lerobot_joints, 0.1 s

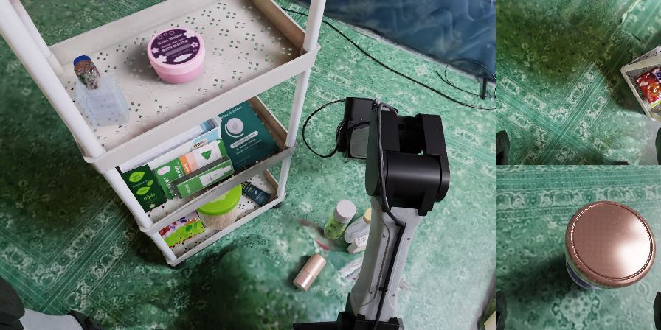R joints -9 129 68 10 30 22, 477 -388 149, 46 -58 -67, -70 -70 13, 97. L joints 41 90 110 -89 18 36, 269 395 489, 46 -1 -89, 2 -100 2, 98. Camera -35 -34 945, 49 -2 -87, -4 -100 0
{"right_j1.pos": -8.8, "right_j2.pos": 129.5, "right_j3.pos": 68.1, "right_j4.pos": 10.5, "right_j5.pos": 30.3, "right_j6.pos": 22.2, "right_grip.pos": 99, "left_j1.pos": 41.0, "left_j2.pos": 90.1, "left_j3.pos": 109.8, "left_j4.pos": -89.1, "left_j5.pos": 17.9, "left_j6.pos": 36.4, "left_grip.pos": 100}

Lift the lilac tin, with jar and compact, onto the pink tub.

{"right_j1.pos": -2.3, "right_j2.pos": 140.1, "right_j3.pos": 67.1, "right_j4.pos": 26.9, "right_j5.pos": 53.4, "right_j6.pos": 29.5, "right_grip.pos": 100, "left_j1.pos": 41.0, "left_j2.pos": 90.1, "left_j3.pos": 109.8, "left_j4.pos": -89.1, "left_j5.pos": 17.9, "left_j6.pos": 36.4, "left_grip.pos": 100}
